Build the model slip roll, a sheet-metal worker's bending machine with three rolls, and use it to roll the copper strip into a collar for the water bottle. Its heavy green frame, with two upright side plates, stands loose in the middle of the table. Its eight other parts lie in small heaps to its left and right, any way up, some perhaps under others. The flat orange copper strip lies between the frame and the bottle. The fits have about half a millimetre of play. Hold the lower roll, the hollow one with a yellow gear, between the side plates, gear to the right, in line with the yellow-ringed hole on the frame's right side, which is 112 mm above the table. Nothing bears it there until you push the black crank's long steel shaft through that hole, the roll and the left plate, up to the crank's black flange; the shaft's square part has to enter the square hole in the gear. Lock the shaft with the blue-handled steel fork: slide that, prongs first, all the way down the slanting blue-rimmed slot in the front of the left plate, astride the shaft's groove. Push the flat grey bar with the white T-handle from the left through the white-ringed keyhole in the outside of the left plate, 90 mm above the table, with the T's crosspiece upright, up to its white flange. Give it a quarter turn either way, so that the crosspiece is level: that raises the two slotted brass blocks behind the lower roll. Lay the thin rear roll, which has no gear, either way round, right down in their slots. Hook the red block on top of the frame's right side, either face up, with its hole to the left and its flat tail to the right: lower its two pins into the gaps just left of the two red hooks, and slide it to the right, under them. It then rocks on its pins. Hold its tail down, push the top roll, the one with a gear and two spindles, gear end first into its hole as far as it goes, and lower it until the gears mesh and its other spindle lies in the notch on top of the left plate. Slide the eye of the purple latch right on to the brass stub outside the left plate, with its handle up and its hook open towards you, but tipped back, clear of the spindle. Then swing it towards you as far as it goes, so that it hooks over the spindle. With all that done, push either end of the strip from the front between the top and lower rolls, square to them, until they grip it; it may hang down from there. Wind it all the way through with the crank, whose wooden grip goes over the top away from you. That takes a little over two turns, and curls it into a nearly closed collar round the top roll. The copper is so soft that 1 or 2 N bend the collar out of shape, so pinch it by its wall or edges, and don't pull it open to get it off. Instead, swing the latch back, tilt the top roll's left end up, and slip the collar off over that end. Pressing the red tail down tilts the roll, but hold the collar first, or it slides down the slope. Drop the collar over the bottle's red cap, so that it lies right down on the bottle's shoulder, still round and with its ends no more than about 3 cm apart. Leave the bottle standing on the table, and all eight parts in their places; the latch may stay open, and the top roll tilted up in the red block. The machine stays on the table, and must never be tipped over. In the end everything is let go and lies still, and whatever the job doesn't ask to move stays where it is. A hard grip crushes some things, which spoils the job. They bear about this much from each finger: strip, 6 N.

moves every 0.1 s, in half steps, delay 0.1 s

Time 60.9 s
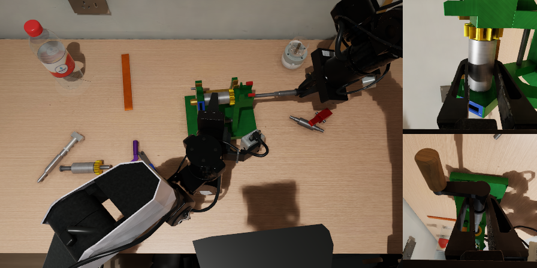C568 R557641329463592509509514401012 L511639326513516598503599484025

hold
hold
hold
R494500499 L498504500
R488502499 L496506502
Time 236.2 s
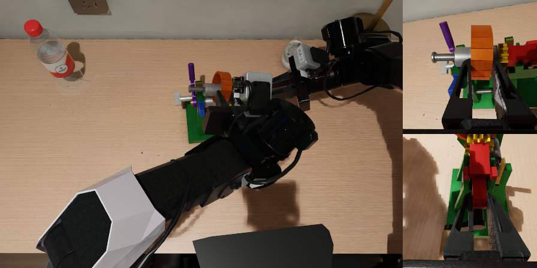C568 R533635326406534493491498600014 L515623320480542588595529507020

R504508500 L474480497502498504500
R504508500 L466472496501498506500
R504508500 L454460497503498506500
R504508500 L448452496503498506500
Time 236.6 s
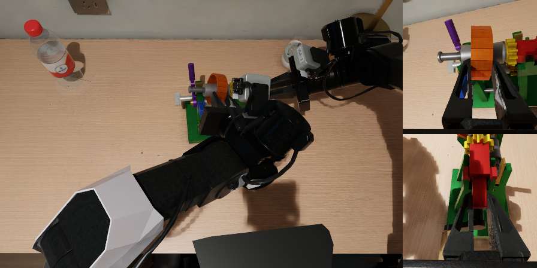C568 R533635326406534493492498600014 L511623319478542588593537506020

R502508500 L444452496503498506500
R502508500 L448454496503498506500
R502508500 L456458495504498502500
R502508500 L470464497
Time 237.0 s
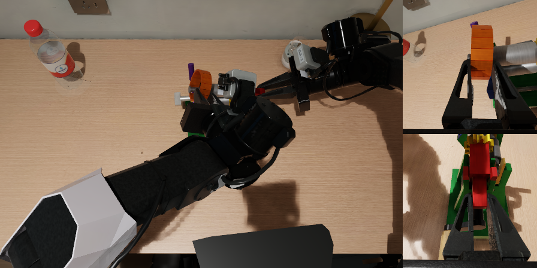C568 R533635326406534493492498600014 L504620319475541588590543506020

R502506500 L474466497504498498500
R502506500 L478468496504498500500
R502506500 L478468496
R500506500 L478470498504500500500
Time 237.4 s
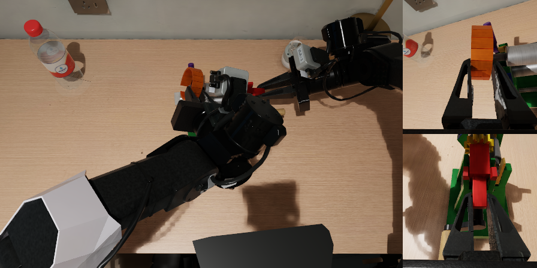C568 R533635326406534493492498600014 L500618318473540587589545506020

R500506500 L476470497
R502506500 L476472497504498498500
R502506500 L480472496
R500506500 L488476497
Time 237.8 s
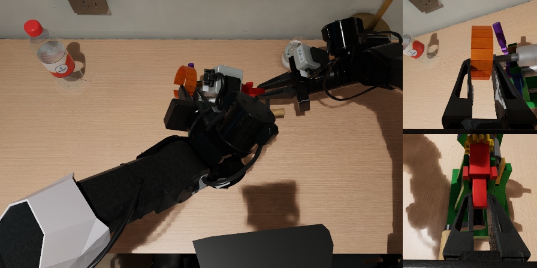C568 R533635326406534493492498600014 L497616318473540588588547506020

R500506500 L490478497
R500506500 L492480497
R502506500 L492480497
R502506500 L494480497
R500506500 L494480497
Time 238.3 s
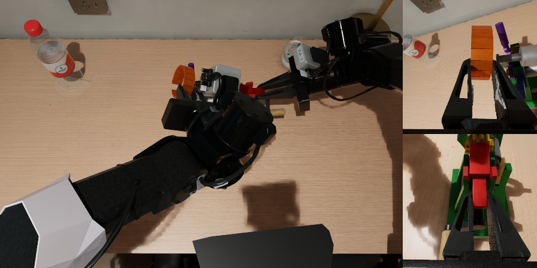C568 R533635326406534493492499600014 L497616318472540588588547506020

R500506500 L496484500
R500504500 L498492500
R502506500 L498496500
R500506500
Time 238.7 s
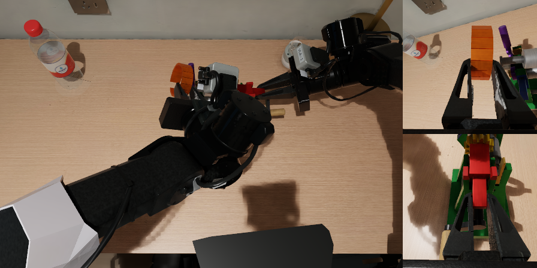C568 R533635326406534493492499600014 L496614318473539588588546507020

R500506500
R502506500
R502506500
R500506500 L489500505499500494500
R500506500 L479498510499502486500
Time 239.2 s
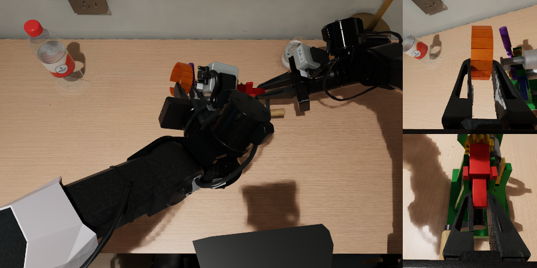C568 R533635326406534493492499600014 L496614318473539588589545507020

R502502500501500494500 L460496516499502474500
R504500500501498486500 L448492519500502464500
R504498500503500476500 L437486522500500460500
R504496500501500472500 L433484523502500458500
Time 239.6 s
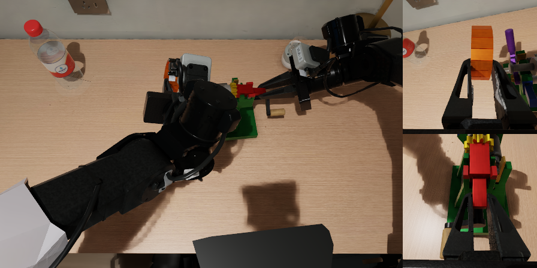C568 R534635326408539493492498600014 L490614321483545588596529503020

R504496502503500468500 L431484523502500458500
R502494502504500466500 L429486523500500460500
R500494500504500466500 L429486523500500460500
R500494500503500470500 L429486525500498460500
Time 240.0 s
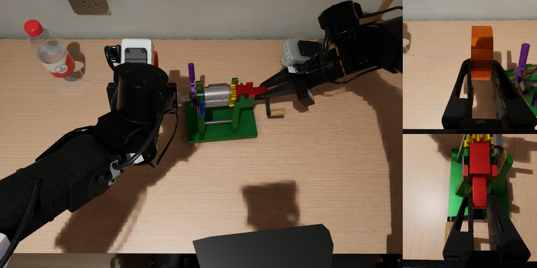C568 R534634326419558494492499600014 L479613326500548588600501500020

R500494502503498476500 L431488525500498460500
R498494502502498482500 L431490525500500460500
R498494502501498492500 L431492525500500462500
R498494502 L429492525500498462500
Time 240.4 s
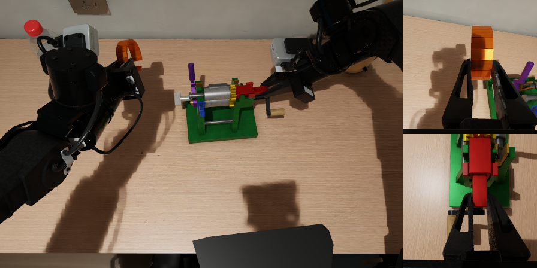C568 R535634326430571494492500600014 L467611331518546587595469497020

R498494502 L431492525498498462500
R496494502 L431496525498500462500
R496494502 L431496527498500462500
R498494502 L431502529498500462500
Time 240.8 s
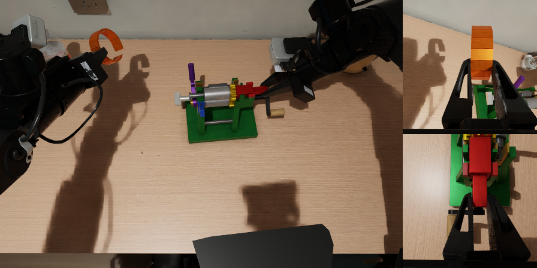C568 R535634327430571494492500600014 L456608334532539586582444495020

R498494502 L430510531496500461500
R498496500 L432518533494500461500
L432520535492500461500
R500496500 L432520535492502461500
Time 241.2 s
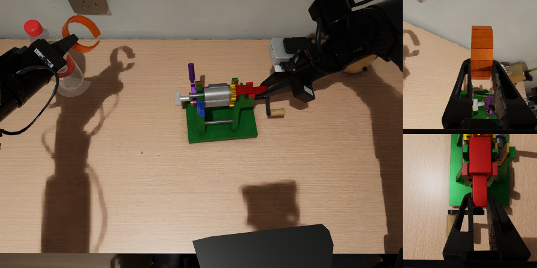C568 R535634327430571494492500600014 L447605338543530585566425493020

R500496500 L430520535494502461500
R498496500 L430522535494500461500
R498496500 L430524535492502461500
R500496500 L432524535492502461500
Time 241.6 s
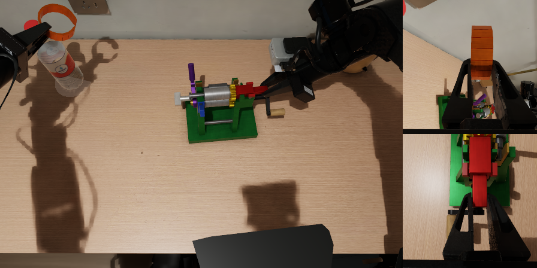C568 R535634327430571494492500600014 L436603342552517584543410492020

L432524537494502461500
L432526535494502461500
L436530535494502463500
L442532532493502467500
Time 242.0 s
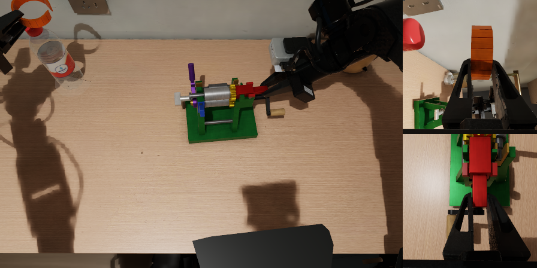C568 R535634327430571494492500600014 L425601347557503582517402492020

L459534526494502477500
L466538520494502483500
L472536515494504483500
L474534513496502485500
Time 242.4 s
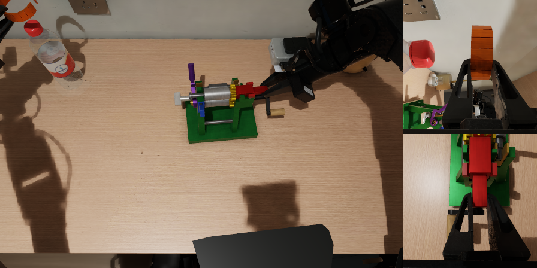C568 R535634327430571494492500600014 L418602351558495581502400493020

L483538510495502491500
L491542507494502495500
L495540506494502495500
L495538506494502495500
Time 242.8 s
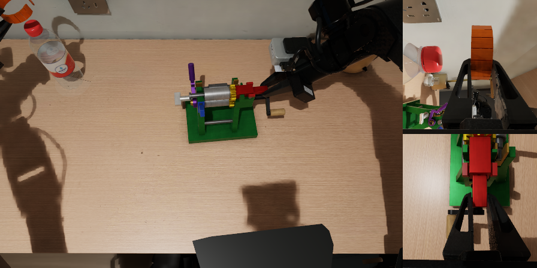C568 R535634327430571494492500600014 L416605351559493581498400493020

L497540506494502497500
L497536506
L498530504
L498524504
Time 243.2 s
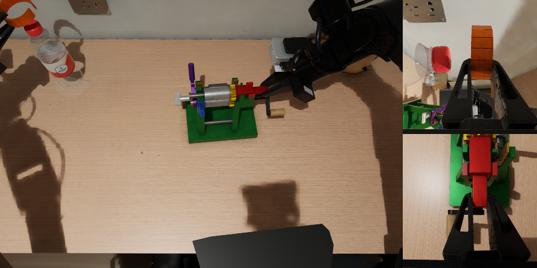C568 R535634327430571494492500600014 L416608352559493581497400493020

L498522504
L498522504
L498520504
L498516504
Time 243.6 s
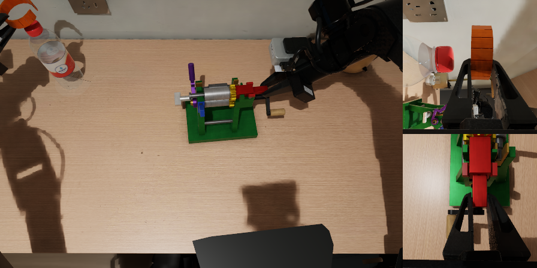C568 R535634327430571494492500600014 L416609352559493580497400494020

L500510502
L500506500
hold
hold
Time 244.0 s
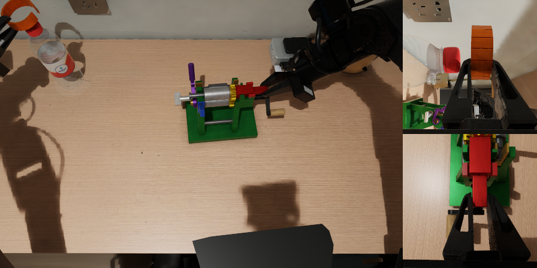C568 R535634327430571494492500600014 L416610352559494580496400495020

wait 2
R500500500500500500514 L509508495500494500500
R500500500500500500513 L515516490500490498500
R514486501500500500509 L515522488500494498500
R530472501 L513514489
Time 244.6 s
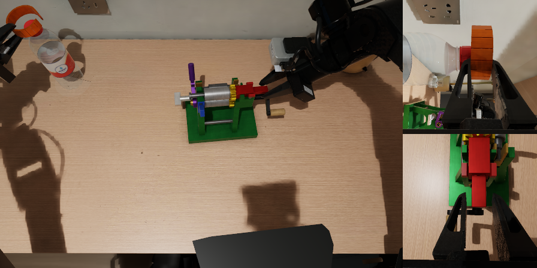C568 R535634326430571494491500600025 L416616351556495583495400497020

R540462506 L505516492
R542460506 L501526494
R523478507 L498532496
R510494505 L496534498
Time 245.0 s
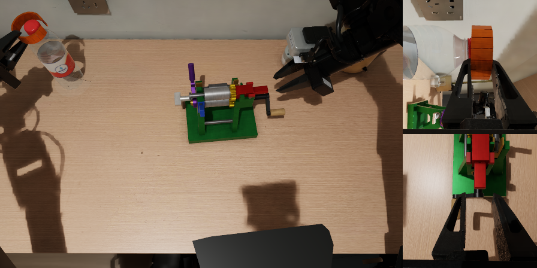C568 R541627327430571495491499600026 L417618350556493583496400494020

L496528498
R502504498 L496522498
L498514498
L498508500
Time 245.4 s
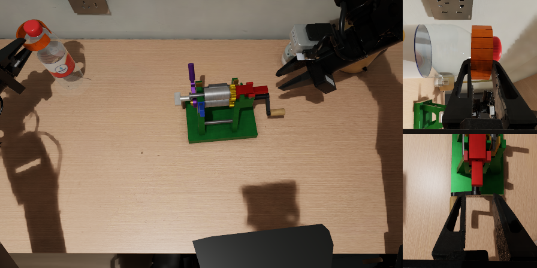C568 R542626327430571495491499600026 L417622349556493583496400494020

L498508500
L498508500
L498506500496498500507
L498506500496498500507
L500502500498500498505
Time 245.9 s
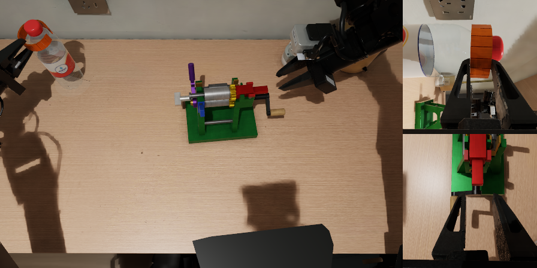C568 R542626327430571495491499600026 L416623349556494583496400495023

L502496500
hold
hold
L495498493498500502500
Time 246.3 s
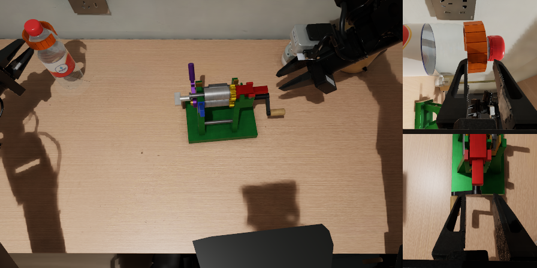C568 R542626327430571495492499600026 L416623349556494583496400495026

L490496485496500504500
L486492478491500505500
L484480476493498507500
L485464474495500512500
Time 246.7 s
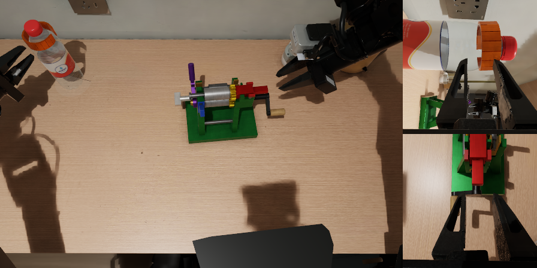C568 R542626327430571495491499600026 L414627347555501583497400503026

L487462474495500512500
L486460478495500510500
L490462481497500508500
L493466487
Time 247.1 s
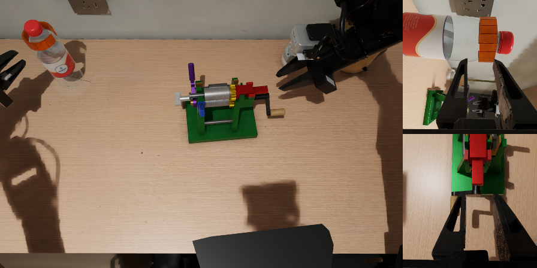C568 R542626327430571495491499600026 L412626343556509583502400510026

L495470487501500506500
L495472487499500508500
L494470485499500508500
L494468485499500508500
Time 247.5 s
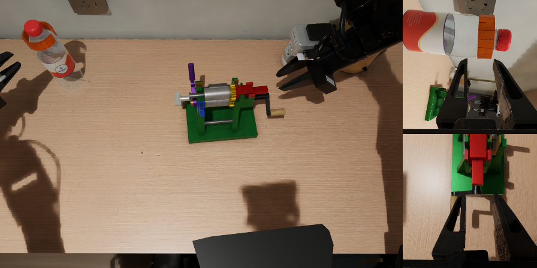C568 R542626327430571495491499600026 L410625342555514582505401513026

L495470489
L499474494
L500478496506500503500
L502480496
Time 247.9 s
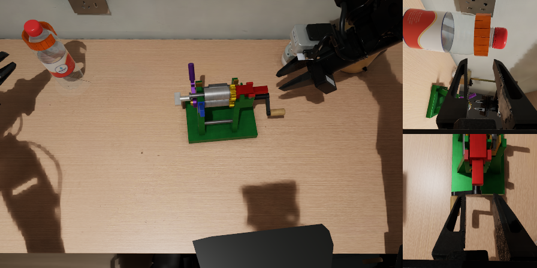C568 R542626327430571495491499600026 L409623341555516582507401515026

L502482496
L502484496
L500486496
L500490498
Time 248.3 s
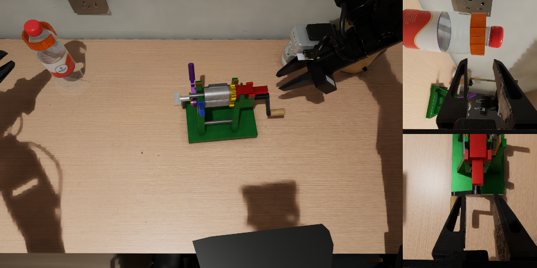C568 R542626327430571495491499600026 L410622340555515582508401513026

L500494498
hold
hold
hold
